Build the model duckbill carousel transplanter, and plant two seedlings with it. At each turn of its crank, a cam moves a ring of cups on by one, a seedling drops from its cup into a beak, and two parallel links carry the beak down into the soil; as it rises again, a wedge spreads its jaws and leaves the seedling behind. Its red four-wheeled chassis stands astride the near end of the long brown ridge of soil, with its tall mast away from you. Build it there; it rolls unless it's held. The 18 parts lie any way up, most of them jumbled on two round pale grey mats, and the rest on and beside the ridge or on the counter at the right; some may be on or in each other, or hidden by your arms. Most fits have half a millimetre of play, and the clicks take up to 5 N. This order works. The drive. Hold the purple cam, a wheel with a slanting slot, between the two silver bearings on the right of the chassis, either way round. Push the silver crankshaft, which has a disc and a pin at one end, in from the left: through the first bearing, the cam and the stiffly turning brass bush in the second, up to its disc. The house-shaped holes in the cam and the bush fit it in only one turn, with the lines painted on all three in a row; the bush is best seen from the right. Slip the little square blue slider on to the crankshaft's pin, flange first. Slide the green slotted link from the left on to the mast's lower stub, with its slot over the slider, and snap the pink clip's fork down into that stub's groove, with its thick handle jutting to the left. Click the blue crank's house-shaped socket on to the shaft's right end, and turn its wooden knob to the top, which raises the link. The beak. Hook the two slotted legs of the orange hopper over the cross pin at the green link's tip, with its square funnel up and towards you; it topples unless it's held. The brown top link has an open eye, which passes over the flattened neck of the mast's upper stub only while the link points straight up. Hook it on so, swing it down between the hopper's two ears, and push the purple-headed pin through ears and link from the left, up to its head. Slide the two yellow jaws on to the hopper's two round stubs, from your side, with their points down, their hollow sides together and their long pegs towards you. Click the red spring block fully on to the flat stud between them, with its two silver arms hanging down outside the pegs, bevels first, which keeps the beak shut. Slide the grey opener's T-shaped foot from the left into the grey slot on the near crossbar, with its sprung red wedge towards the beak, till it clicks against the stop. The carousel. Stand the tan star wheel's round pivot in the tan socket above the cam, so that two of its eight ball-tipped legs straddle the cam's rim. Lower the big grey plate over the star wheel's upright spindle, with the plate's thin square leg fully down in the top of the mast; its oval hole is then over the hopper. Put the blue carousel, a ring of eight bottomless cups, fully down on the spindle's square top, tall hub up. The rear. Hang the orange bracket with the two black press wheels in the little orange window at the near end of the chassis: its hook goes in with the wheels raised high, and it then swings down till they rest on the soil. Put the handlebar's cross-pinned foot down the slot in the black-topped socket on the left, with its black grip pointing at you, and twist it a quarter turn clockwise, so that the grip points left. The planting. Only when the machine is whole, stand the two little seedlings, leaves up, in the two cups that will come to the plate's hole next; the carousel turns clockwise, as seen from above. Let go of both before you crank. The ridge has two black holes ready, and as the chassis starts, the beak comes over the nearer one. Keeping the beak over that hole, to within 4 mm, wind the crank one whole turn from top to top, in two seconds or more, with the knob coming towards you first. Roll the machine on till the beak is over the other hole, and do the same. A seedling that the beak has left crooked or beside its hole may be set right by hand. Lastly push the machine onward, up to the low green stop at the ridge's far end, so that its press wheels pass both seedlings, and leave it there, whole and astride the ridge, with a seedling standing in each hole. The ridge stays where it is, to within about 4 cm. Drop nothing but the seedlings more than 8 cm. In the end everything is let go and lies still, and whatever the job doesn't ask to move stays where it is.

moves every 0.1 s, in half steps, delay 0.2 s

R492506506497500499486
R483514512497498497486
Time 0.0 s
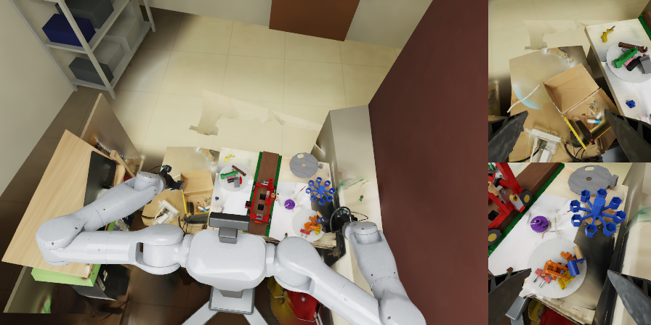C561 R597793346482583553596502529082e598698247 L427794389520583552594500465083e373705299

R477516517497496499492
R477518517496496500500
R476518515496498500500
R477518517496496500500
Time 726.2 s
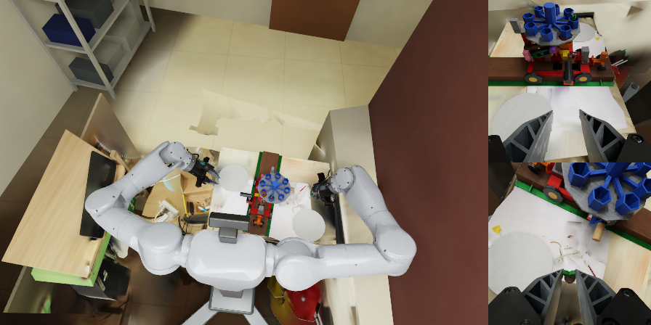C561 R580794373462592513485480597012e612707294 L477791386570571487482500402028e386734334

R477494497495506509500
R474492496496506511500
R474492496496506511500
R472492497496508511500
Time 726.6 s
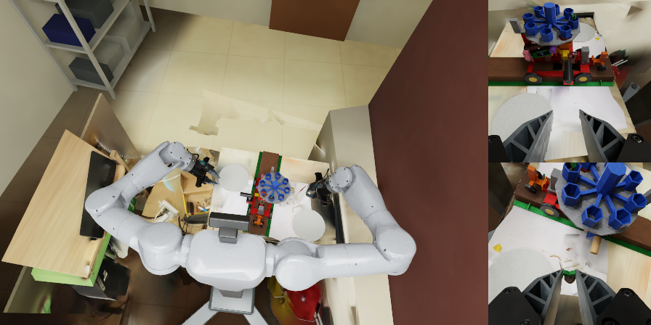C561 R574792373456589511491483598012e612707294 L477791386570571487482500402028e386734334

R472494495494508511500
R477494497495506509500
R479494498495506509500
R473492499496506511500
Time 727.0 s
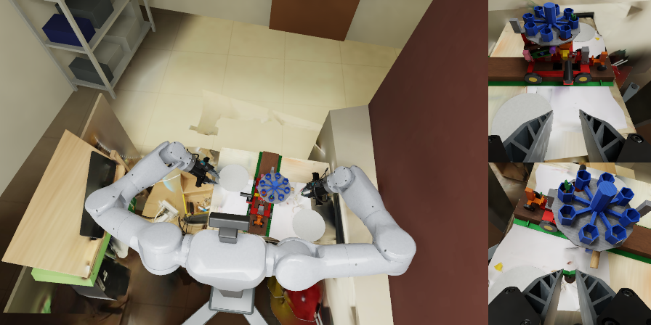C561 R569791372450586511497486599012e612707294 L477791386570571487482500402028e386734334

R472494497495508509500
R472492495495508509500
R471490498496508511500
R478492499496506511500
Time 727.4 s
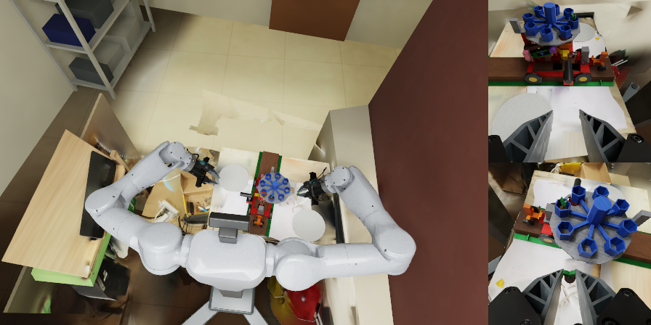C561 R564789372445583511503489599012e612707294 L477791386570571487482500402028e386734334

R479494496496506511500
R477496497495506509500
R475494498495506509500
R479494496497506508500
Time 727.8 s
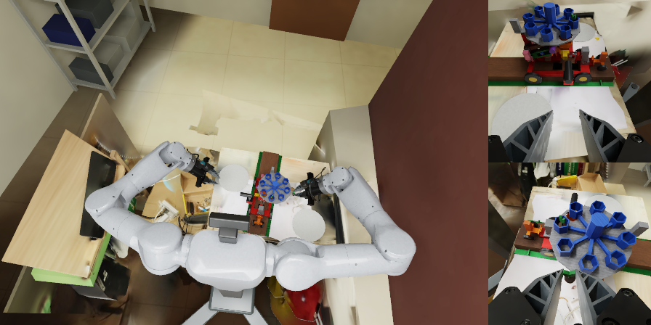C561 R559787372439579511508492599012e612708294 L477791386570571487482500402028e386734334

R481496497497506508500
R482496499497506508500
R484496498496504506500
R486496498498504505500
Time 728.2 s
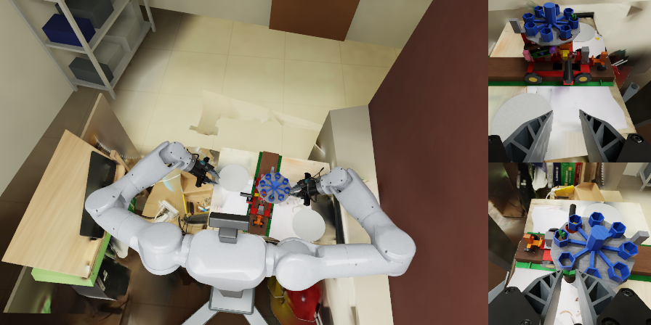C561 R554786371435575512513496599012e612708294 L477791386570571487482500402028e386734334

R488502499
R489506500
R491508500497502503500
R491508500
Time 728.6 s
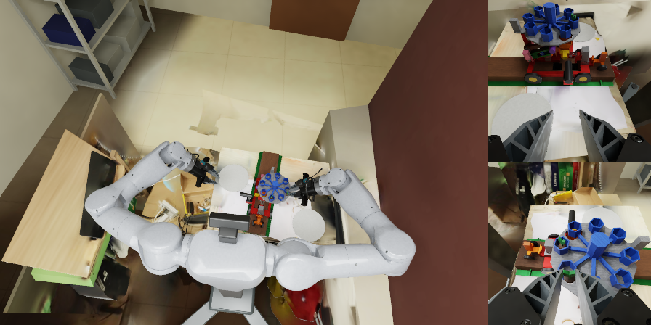C561 R552785371433573513515497599012e612709294 L477791386570571487482500402028e386734334

R496508500
R496506500
R494506501
R493506499499502503500
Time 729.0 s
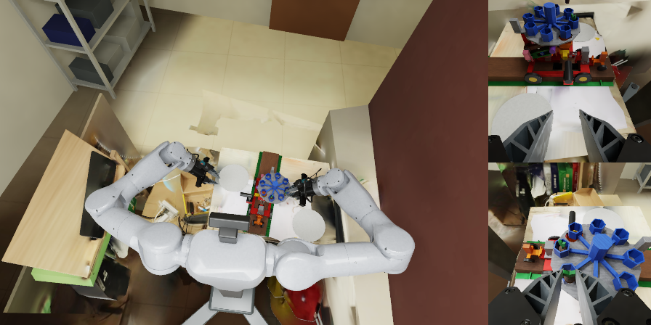C561 R550787371432573512516498599012e612708295 L477791386570571487482500402028e386734334

R493504499
R495504498
R495504498
R495504498
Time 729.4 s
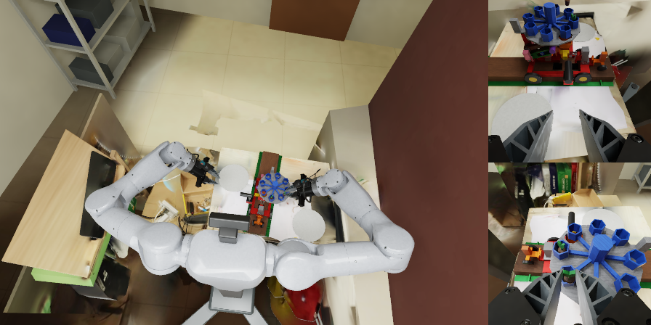C561 R549788371432572513517499599012e612708296 L477791386570571487482500402028e386734334

R495504498
R494506501
R494506501499500503500
R495504498
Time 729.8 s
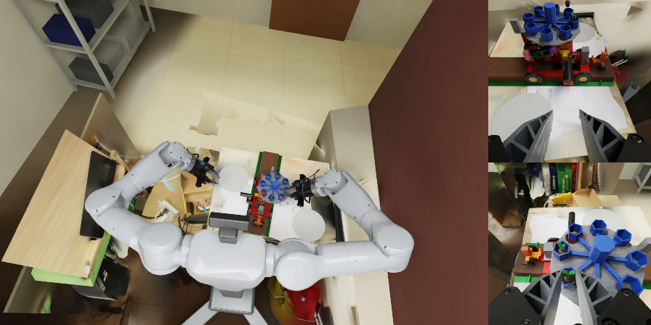C561 R548788371432572513517498599012e612708297 L477791386570571487482500402028e386734334

R498504501
R496504502
hold
hold
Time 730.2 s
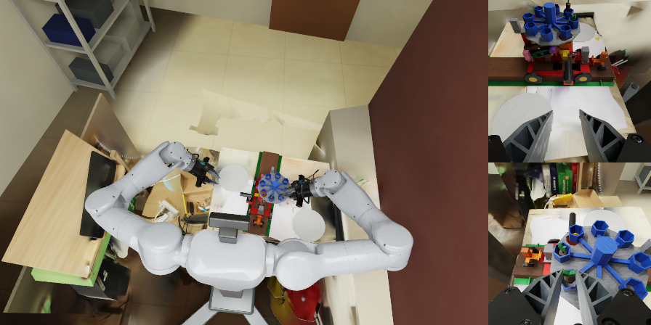C561 R547789371431571512517499599012e611707298 L477791386570571487482500402028e386734334

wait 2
R500502500
R500504500
R500506500
R502506499
R502508499
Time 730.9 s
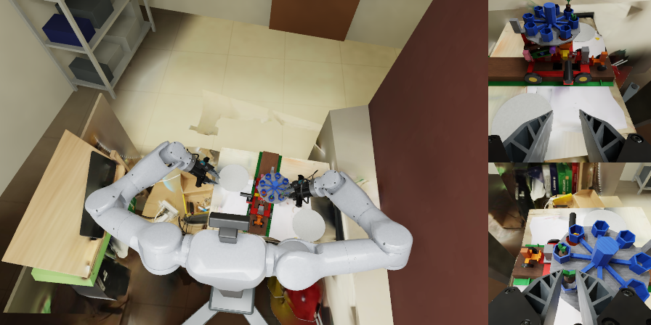C561 R547790371431571512517499599012e611707298 L477791386570571487482500402028e386734334

R502508499
R502508499
R502506499
R501508497
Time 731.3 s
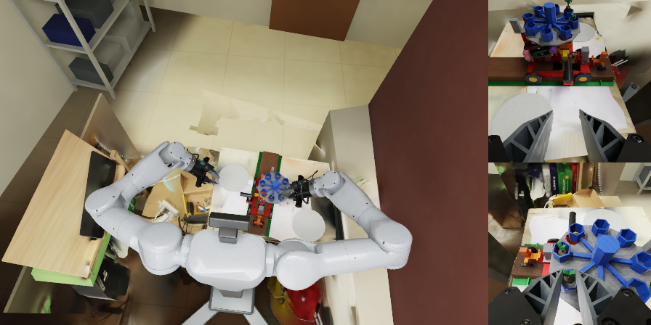C561 R547791371431571513517499599012e611707299 L477791386570571487482500402028e386734334

R499508498
R501508497
R502508499
R502508499497502499500
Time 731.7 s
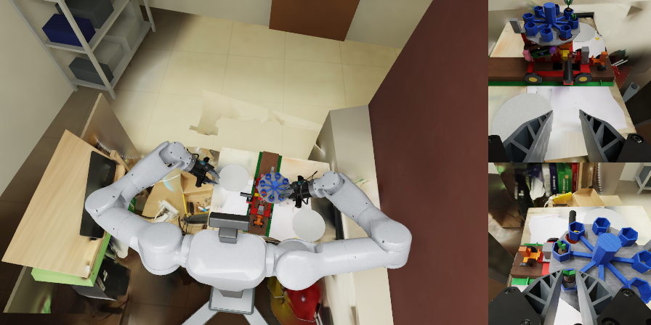C561 R547792371431571513517499599012e611707299 L477791386570571487482500402028e386734334

R502508499
R502508499
R502508499
R501508497
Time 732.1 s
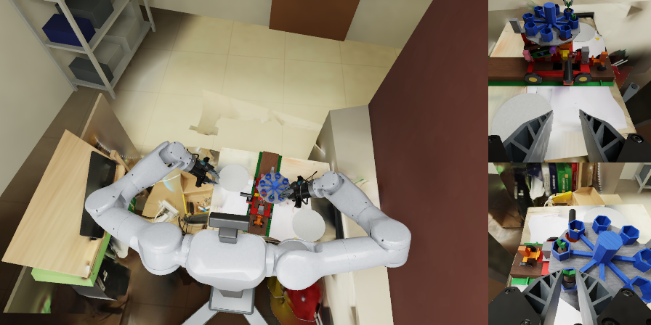C561 R547793371431571513517500598012e611707300 L477791386570571487482500402028e386734334

R501508497
R502510499
R502508499
R502504499
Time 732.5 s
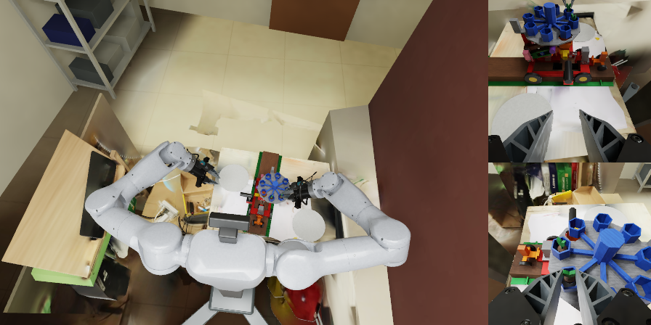C561 R547794371431571513518500598012e611707301 L477791386570571487482500402028e386734334

hold
hold
hold
R501502497500500500514 L512502497502500504511
R501502497500500500510 L524502494501500506511
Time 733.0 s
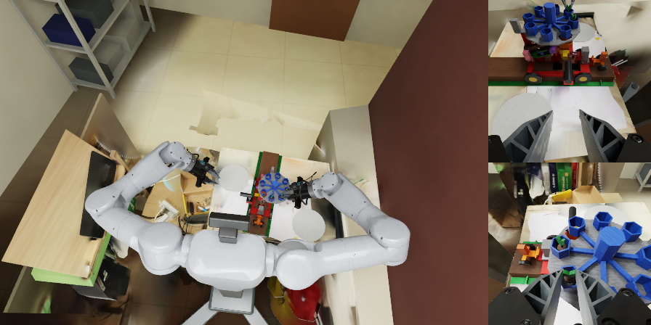C561 R547794371431572512518500598012e611707301 L477791386570571487482500402028e386734334

R502502499500500500505 L533498490501502506507
L532498492502502505500
L527498492
L525506493502502504500
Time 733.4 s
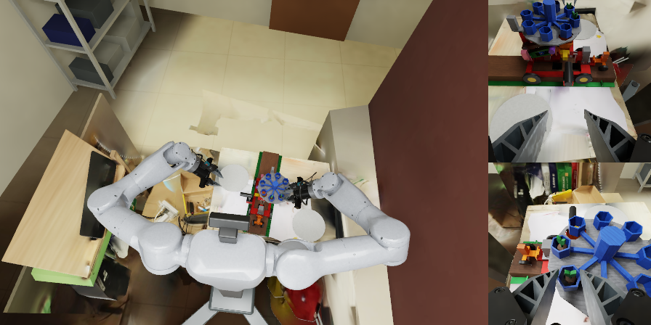C561 R547794371431571512518500598022e611707301 L481792385567574488482500402039e387735336

L525512493501500506500
L529514491501500506500
L529514491501502506500
L529512491501502506500
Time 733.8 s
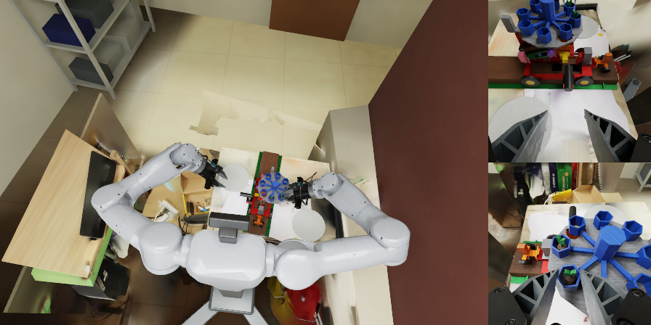C561 R547795371431572512518500598022e611707301 L485793384564576489482500402039e390736338

L527512492502502505500
L527512492502502505500
L525512491
R504500498 L523514492502502504500
